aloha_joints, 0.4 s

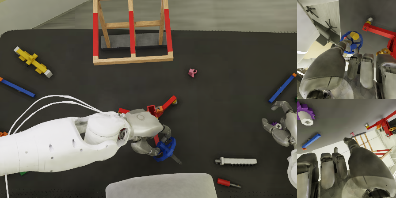R joints 81 -83 -29 106 -77 -40 -11, 437 -344 97, 51 40 -76, -78 59 -22, 36, tips -51 -68 198, -48 -111 198, -28 -73 100, -8 -77 94, 10 -85 84. L joints 102 -48 -31 117 -73 2 -8, 324 4 143, -30 -36 -89, 88 -47 -11, 18, tips -46 80 192, -46 106 191, -28 77 99, -7 79 94, 11 85 83. Camera 170 35 1015, 32 1 -95, 2 -100 0
[1.783, -0.836, -0.534, 2.036, -1.281, 0.043, -0.146, 0.19, -0.046, 0.080, 0.192, -0.046, 0.106, 0.191, -0.028, 0.077, 0.099, -0.007, 0.079, 0.094, 0.011, 0.085, 0.083, 1.416, -1.452, -0.502, 1.850, -1.349, -0.693, -0.199, 0.38, -0.051, -0.068, 0.198, -0.048, -0.111, 0.198, -0.028, -0.073, 0.100, -0.008, -0.077, 0.094, 0.010, -0.085, 0.084]

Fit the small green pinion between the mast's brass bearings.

[1.783, -0.836, -0.534, 2.036, -1.281, 0.043, -0.146, 0.00, -0.047, 0.079, 0.192, -0.046, 0.106, 0.191, -0.028, 0.077, 0.099, -0.007, 0.079, 0.094, 0.011, 0.085, 0.083, 1.413, -1.356, -0.467, 1.705, -1.114, -0.705, -0.432, 0.44, -0.051, -0.067, 0.199, -0.048, -0.112, 0.199, -0.028, -0.073, 0.099, -0.008, -0.077, 0.094, 0.010, -0.085, 0.084]
